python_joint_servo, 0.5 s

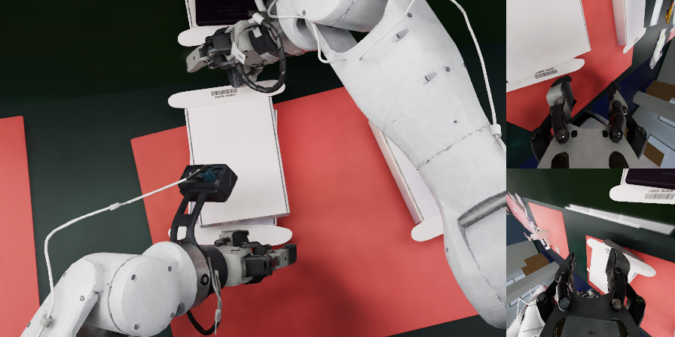R joints -25 -88 52 -39 -18 13 72, 554 28 134, 7 64 -76, 7 -77 -64, 60. L joints 77 -68 -53 -112 30 27 -63, 302 -14 98, 14 -65 -75, -20 -76 62, 61. Camera 238 15 919, 21 -3 -98, -14 -99 0
right.servo_j([-0.434, -1.537, 0.905, -0.683, -0.323, 0.232, 1.261])
right.gripper.move(0.060)
left.servo_j([1.339, -1.188, -0.926, -1.961, 0.519, 0.467, -1.108])
left.gripper.move(0.061)

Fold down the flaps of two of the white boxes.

right.servo_j([-0.422, -1.551, 0.907, -0.649, -0.321, 0.220, 1.257])
left.servo_j([1.335, -1.196, -0.917, -1.946, 0.521, 0.463, -1.111])
left.gripper.move(0.060)
